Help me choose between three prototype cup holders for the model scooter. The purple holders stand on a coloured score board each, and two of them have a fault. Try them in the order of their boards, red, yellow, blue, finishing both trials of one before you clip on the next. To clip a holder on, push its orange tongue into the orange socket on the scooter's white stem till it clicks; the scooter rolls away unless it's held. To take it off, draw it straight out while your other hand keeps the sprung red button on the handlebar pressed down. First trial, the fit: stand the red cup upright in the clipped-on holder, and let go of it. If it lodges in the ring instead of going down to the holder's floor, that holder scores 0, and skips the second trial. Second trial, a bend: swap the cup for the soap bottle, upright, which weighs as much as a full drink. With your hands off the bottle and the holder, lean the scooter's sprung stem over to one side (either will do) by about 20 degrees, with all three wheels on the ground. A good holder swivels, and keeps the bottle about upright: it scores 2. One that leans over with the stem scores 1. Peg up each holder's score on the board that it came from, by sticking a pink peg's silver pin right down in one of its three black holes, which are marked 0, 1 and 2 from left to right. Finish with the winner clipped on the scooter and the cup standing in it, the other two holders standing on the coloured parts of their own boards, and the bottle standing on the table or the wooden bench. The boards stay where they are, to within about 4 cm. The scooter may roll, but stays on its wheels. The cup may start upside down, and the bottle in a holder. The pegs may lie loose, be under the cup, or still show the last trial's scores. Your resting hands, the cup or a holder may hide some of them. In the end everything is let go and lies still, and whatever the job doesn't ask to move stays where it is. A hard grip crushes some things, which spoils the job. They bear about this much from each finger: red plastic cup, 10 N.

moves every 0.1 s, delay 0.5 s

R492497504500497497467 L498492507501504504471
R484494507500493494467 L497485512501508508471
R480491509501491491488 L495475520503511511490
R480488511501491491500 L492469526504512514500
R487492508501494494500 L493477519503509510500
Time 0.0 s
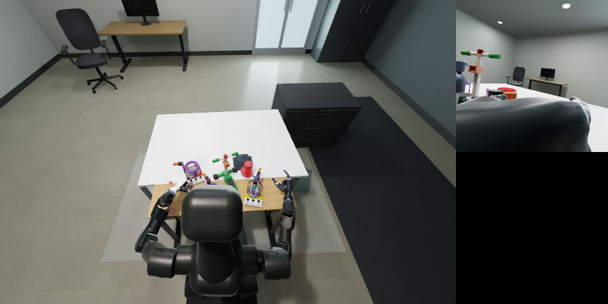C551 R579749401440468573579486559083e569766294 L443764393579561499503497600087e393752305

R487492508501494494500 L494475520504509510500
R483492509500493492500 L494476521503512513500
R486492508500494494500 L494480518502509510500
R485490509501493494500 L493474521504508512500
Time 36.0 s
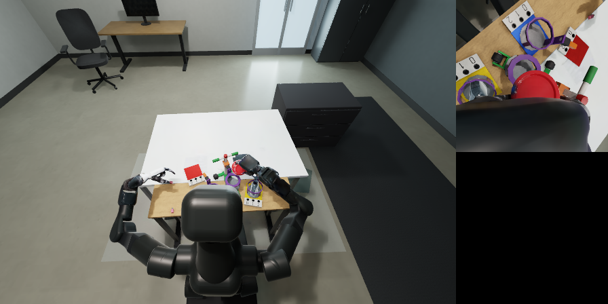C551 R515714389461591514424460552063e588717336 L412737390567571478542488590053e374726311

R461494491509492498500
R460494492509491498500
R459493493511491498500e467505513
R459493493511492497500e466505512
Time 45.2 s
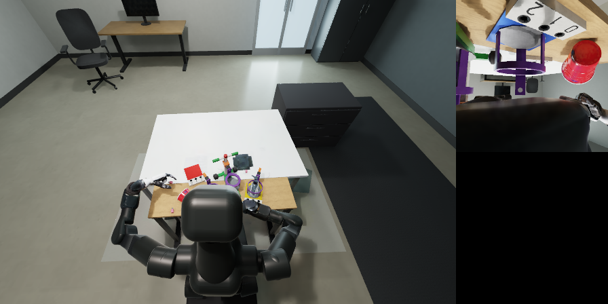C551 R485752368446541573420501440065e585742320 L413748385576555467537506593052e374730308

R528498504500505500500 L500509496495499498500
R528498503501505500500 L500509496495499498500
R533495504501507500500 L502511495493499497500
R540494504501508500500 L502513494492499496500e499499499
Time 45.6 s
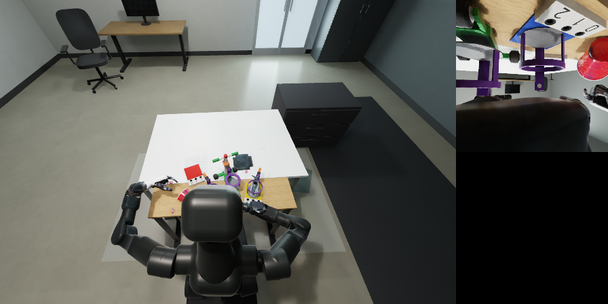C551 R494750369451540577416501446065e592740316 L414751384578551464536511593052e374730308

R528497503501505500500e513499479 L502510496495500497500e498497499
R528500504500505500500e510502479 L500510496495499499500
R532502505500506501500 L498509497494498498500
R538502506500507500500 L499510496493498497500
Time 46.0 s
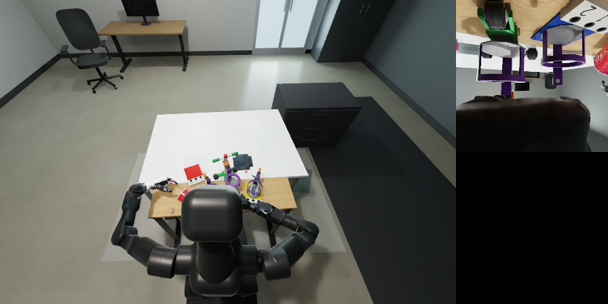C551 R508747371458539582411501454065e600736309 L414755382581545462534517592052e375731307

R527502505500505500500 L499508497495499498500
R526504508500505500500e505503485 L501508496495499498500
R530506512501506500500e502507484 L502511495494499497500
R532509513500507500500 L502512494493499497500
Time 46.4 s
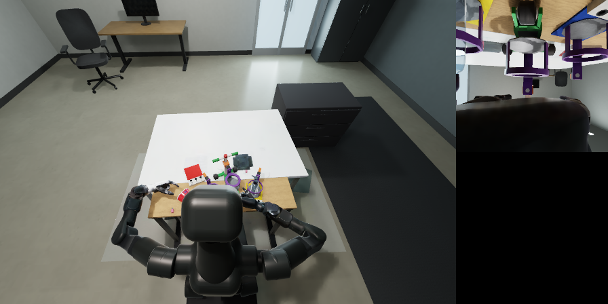C551 R517745372463537585408501460064e604735303 L415759381582540459534522591052e375731307

R522510507499504500500 L502509495495499498500e499498500
R518507507500503501500 L501507496496499498500e498497500
R517505508500503501500e496510491 L500508497496500499500
R516505508500503500500e495513491 L498505498497499499500
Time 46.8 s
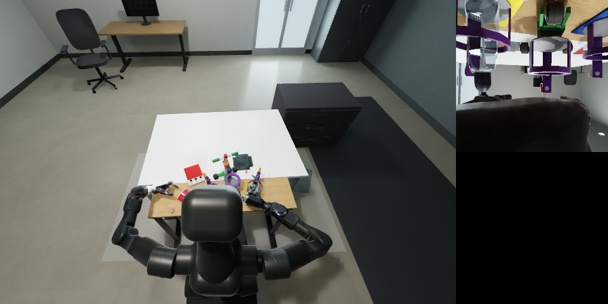C551 R529745376470535589405501468064e607734298 L414762380584535459533527590052e375732307

R512507505 L499504499497499499500
R508508503500502501500 L501503499
R507506504 L500504498498500499500
R506504503 L500502498498500499500
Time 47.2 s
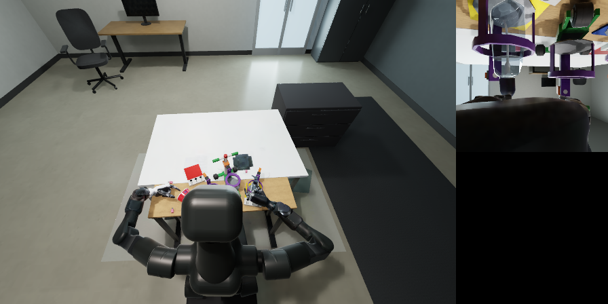C551 R537746380475535590404501473064e607735295 L415766378585529457533533588052e375732307

R506503503500501500500e494510495 L501503498
R506503503e493512494 L501503498498500499500
R505505502 L501503498e497495501
R502506500 L501502498e497494501
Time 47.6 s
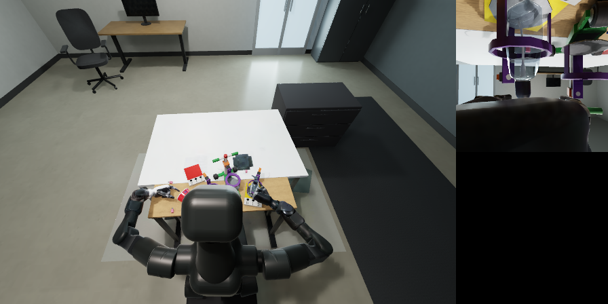C551 R541748382478535591403500476064e606738293 L414767378586528458532535588052e376732307

R501503500
R500502499 L498498501
R499502499 L499498502
R499502499 L499499501
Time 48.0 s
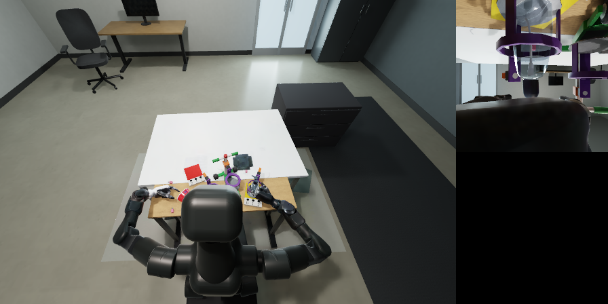C551 R544748384478535591403500477064e605739292 L415768377586525457533536587052e376732307

hold
hold
hold
hold
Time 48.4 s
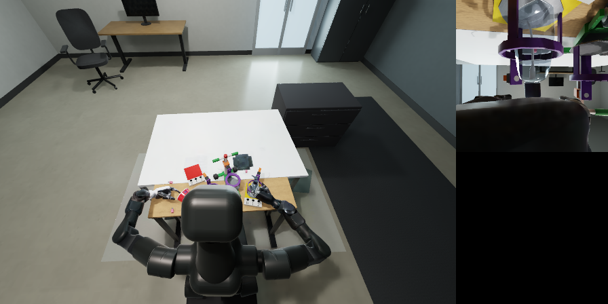C551 R544749384479535591403500477064e605740292 L415768377586525456533537587052e375732307

hold
L507501495
L514502490499499499500
L518504485
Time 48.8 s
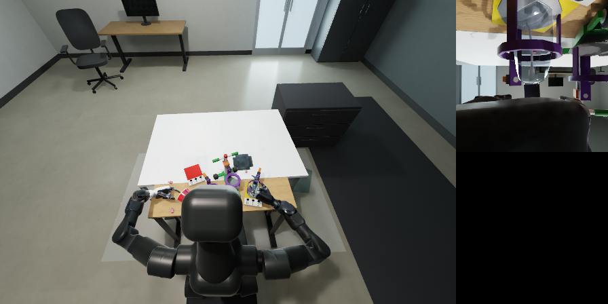C551 R544749384478535591403500477064e604740292 L415768377586526456533537587052e375732307

L516506484
L511504488
L505501494500501500460
L501500498500500500460
L500500500500500500483
hold
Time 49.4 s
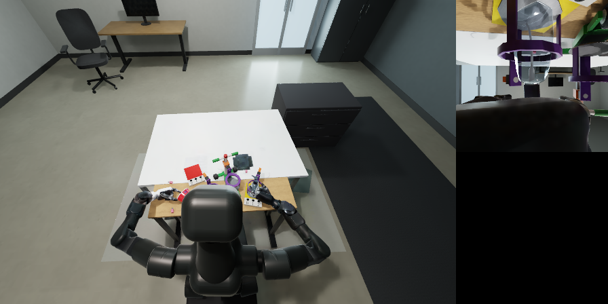C551 R544749384478535591403500477064e604740292 L421769373587525457533537587052e374733303

hold
hold
hold
hold
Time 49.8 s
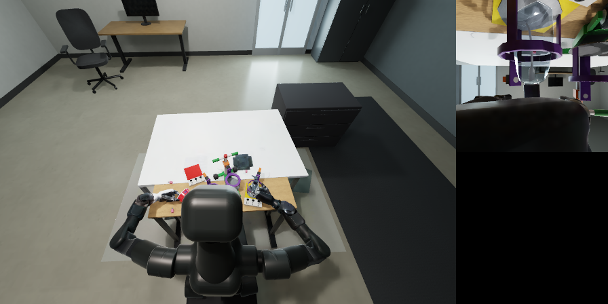C551 R544749384478535591403500477064e604740292 L422769372587525457533537587006e374733301

L500494500
L500488500
L500484500
L499483500
L499489500
L499496500
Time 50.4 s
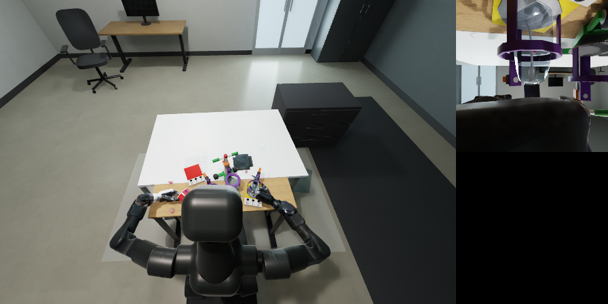C551 R544749384478535591403500477064e604740292 L422768372587525457533537587005e373732301

hold
hold
hold
L501495501503501503500
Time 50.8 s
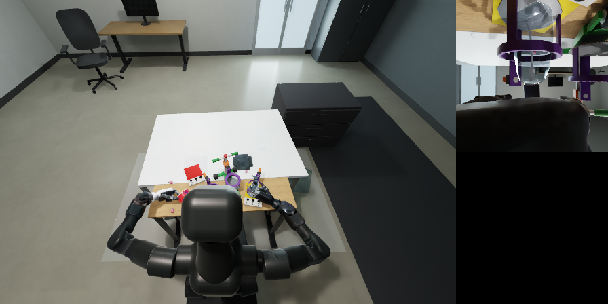C551 R544749384478535591403500477064e604740292 L422764371586525456533537587005e372731301

L503492501506502507500
L505489501509504509500
L505488501510504510500
L505487501511504510500
L505487501511505510500
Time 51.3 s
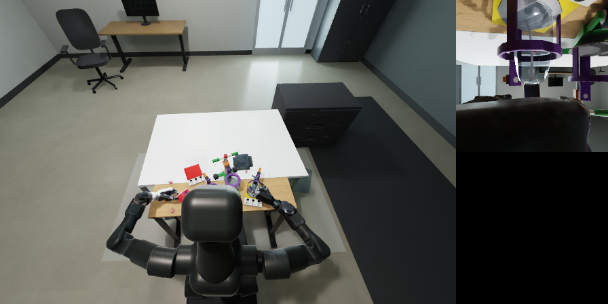C551 R544749384478535591403500477064e604740292 L422763371586526457533536587005e371730301

L506489500511505509500
L506489500511504509500e493484499
L506491499511504509500e492484499
L505492497511505510500
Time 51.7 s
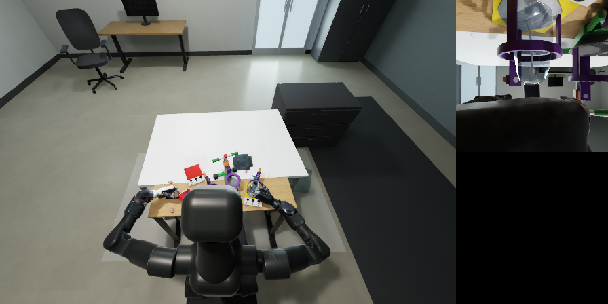C551 R544749384478535591403500477064e604740292 L425758372579544457533527590005e369726300

L506493497511505510500
L507493497511505509500
L506494497511504508500
L505495497511504508500
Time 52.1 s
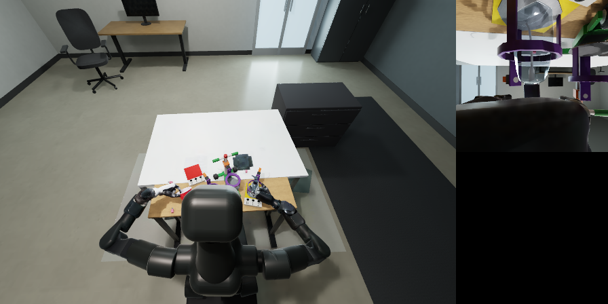C551 R544749384478535591403500477064e604740292 L427755372571559462535518592005e367722299

L506497495512505509500
L506498494512505508500
L506499494511505508500
L505500494511504508500
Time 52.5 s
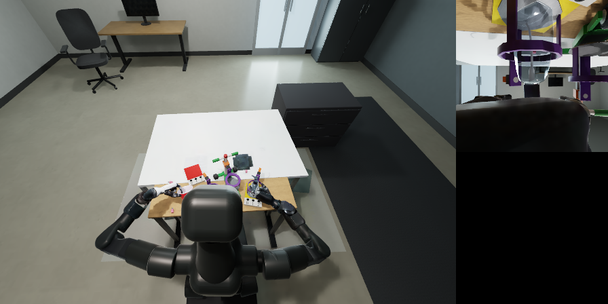C551 R544749384478535591403500477064e604740292 L429752371561573469539507592005e365719298

L505500494511504507500
L505501493511504507500
L505503492511504507500
L505504492511505507500
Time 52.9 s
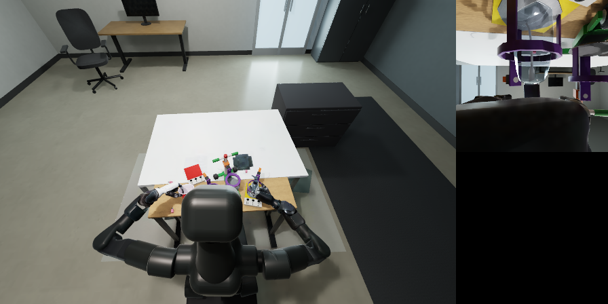C551 R544749384478535591403500477064e604740292 L431751370551584479544496590005e365718297

L505505491511505507500
L504505492511504507500
L505505491511504507500
L505505491511505506500
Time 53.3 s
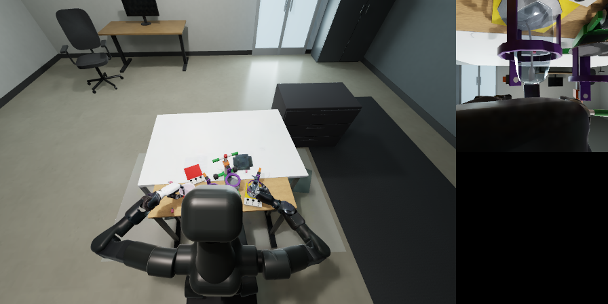C551 R544749384478535591403500477064e604740292 L432751369543590491548486587005e364718294

L503504493506503503500
L501504496
L501502498
hold
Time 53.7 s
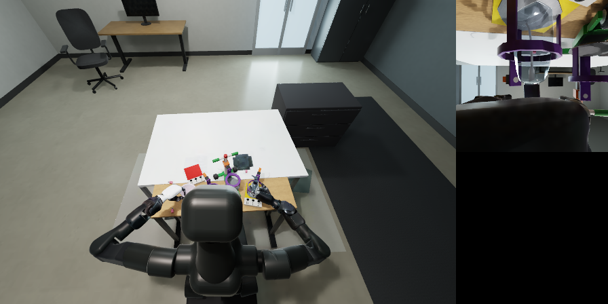C551 R544749384478535591403500477064e604740292 L434752367533594505554477581005e363719292

hold
hold
hold
L498503501500500497500
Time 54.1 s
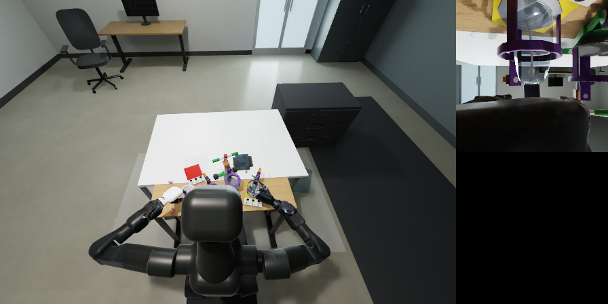C551 R544749384478535591403500477064e604740292 L434752365531595509557474578005e363719290

L497505502499500494500
L494508503498499493500
L495508503498499492500
L496508502498499493500
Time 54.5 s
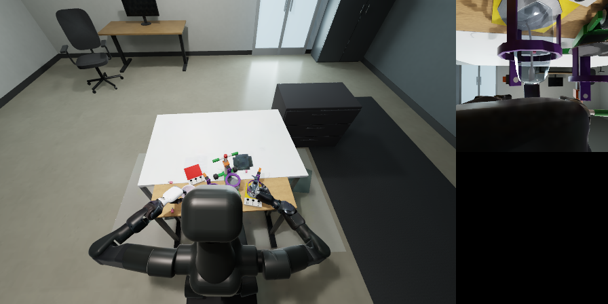C551 R544749384478535591403500477064e604740292 L434753365531595509557474578005e363719289

L496509502498499493500
L497510501499499495500
L498511501
L499507500499500499540
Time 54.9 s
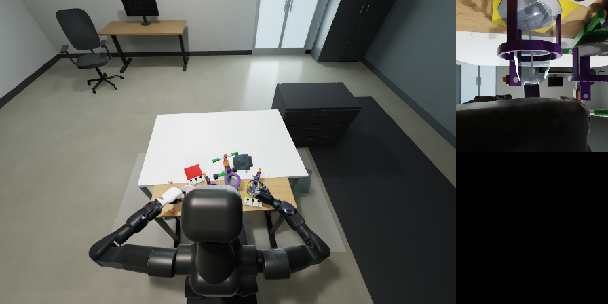C551 R544749384478535591403500477064e604740292 L433755366538592508555470578005e364721288

L500503500499500499540
L500501500500500500529
L500501500500500500513
L500501500500500500507
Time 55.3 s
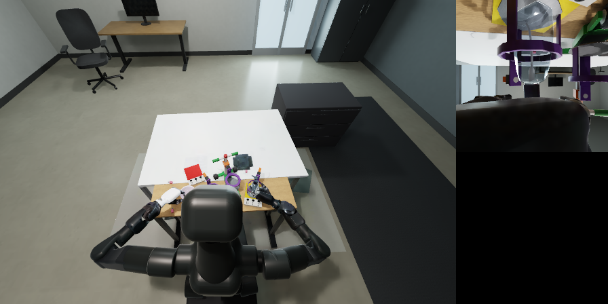C551 R544749384478535591403500477064e604740292 L432758366544589507552468579012e364723287

hold
hold
hold
L499489501
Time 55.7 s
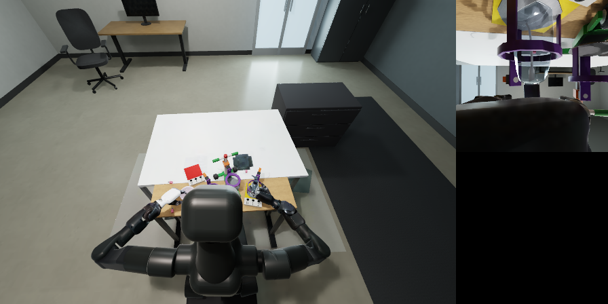C551 R544749384478535591403500477064e604740292 L432758366544589507552468579043e365724287

L499477501501500503500
L498480502503501507500
L497488502504502511500
L497496502503502512500
L498497501503503512500
L497497502504503512500
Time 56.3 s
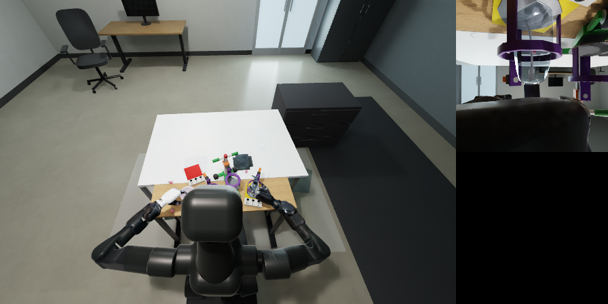C551 R544749384478535591403500477064e604740292 L432756366544590507552468579044e364723287

L497497502504502512500
L497497502503502511500
L498497501503502511500
L498497501502501507500
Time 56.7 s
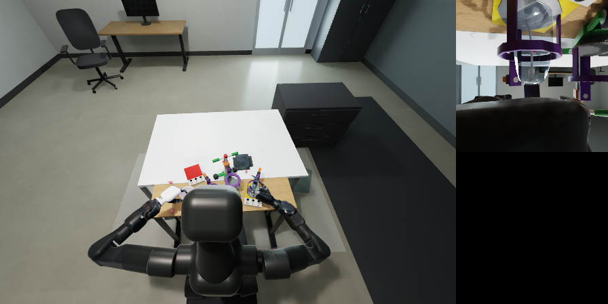C551 R544749384478535591403500477064e604740292 L431753367531594511558472576044e363719289

L500498500
hold
hold
hold
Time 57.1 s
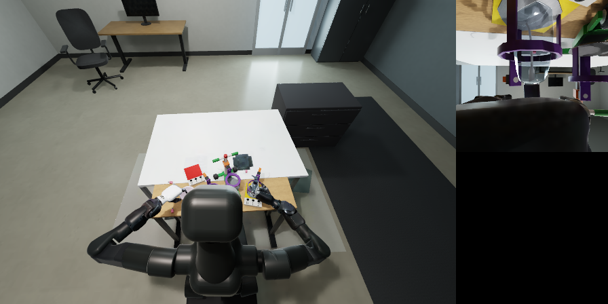C551 R544749384478535591403500477064e604740292 L430753368516597516565478573044e363716291

hold
hold
hold
hold
hold
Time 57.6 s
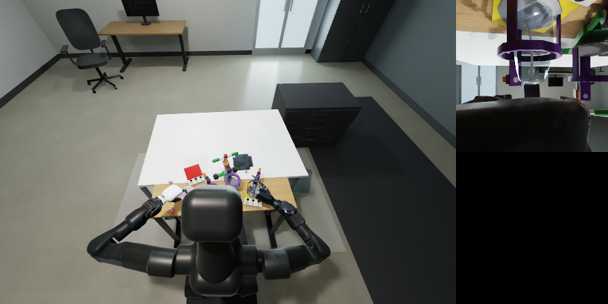C551 R544749384478535591403500477064e604740292 L430752368515598516565478573044e362716292

L498508500
L497517499
L498523499
L500524498
L502515498
L502507499500500499460
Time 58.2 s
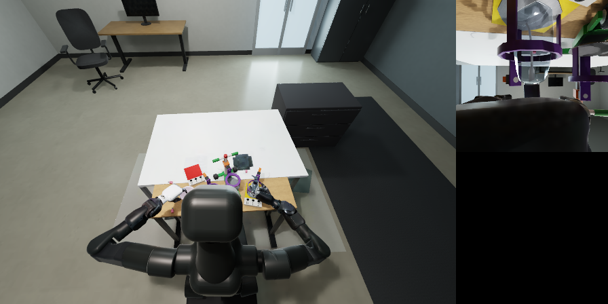C551 R544749384478535591403500477064e604740292 L430753368514598516565479573044e363716292

L501501500500500499460
L501500500500500499484
hold
L501501501500500499505
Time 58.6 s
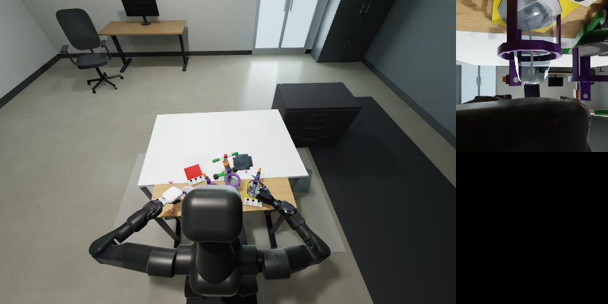C551 R544749384478535591403500477064e604740292 L428760368513598516565480573044e363719291

L501500500500500499505
hold
hold
L500501500500500500505
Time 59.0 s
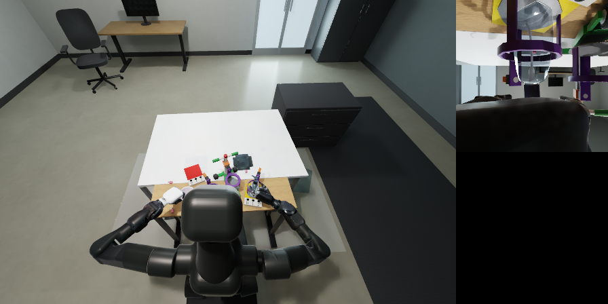C551 R544749384478535591403500477064e604740292 L429761368513598516565480573004e364719290

L500492500500500500505
L500483500
L500478501
L498477503
L498486502
L499493501
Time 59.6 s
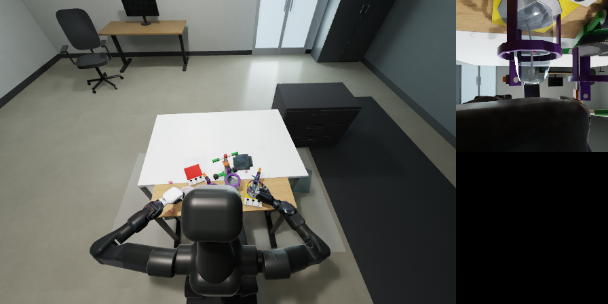C551 R544749384478535591403500477064e604740292 L429760368514598516565479573004e363719291

L499498500
hold
hold
hold
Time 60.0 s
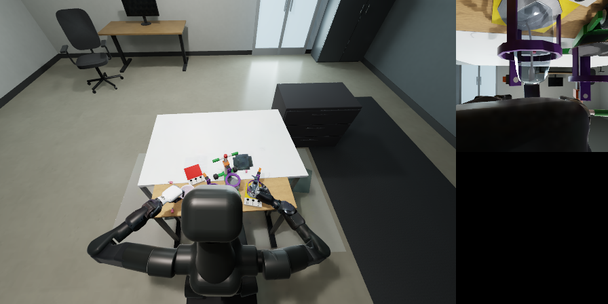C551 R544749384478535591403500477064e604740292 L429754368514598516565478573004e363716291

hold
hold
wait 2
L509489502500502500500
L518478504
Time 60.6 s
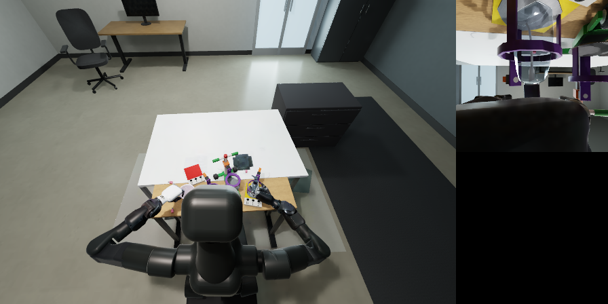C551 R544749384478535591403500477064e604740292 L429753368514598516565479573004e362715292

L529463508501505500500
L536455510502506500500
L540450513503507499500
L543449513503507499500
L546454516503508500500
L551459517503509499500e533502559
